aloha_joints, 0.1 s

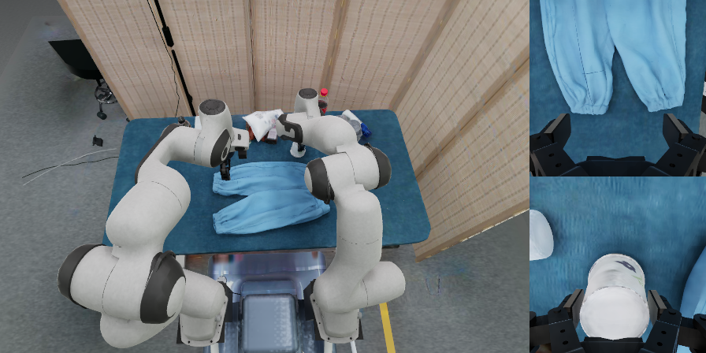R joints 11 37 -3 -98 3 135 51, 665 -159 71, 0 0 -100, -100 0 0, 59. L joints -18 -19 3 -140 1 120 29, 421 140 288, 0 -1 -100, -100 -1 1, 85. Camera -102 9 1216, 46 0 -89, -2 -100 -1
[-0.308, -0.333, 0.048, -2.435, 0.014, 2.100, 0.508, 1.00, 0.189, 0.653, -0.059, -1.718, 0.050, 2.363, 0.891, 0.69]

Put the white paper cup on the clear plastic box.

[-0.308, -0.333, 0.048, -2.435, 0.014, 2.100, 0.508, 1.00, 0.191, 0.674, -0.060, -1.711, 0.049, 2.379, 0.890, 0.70]
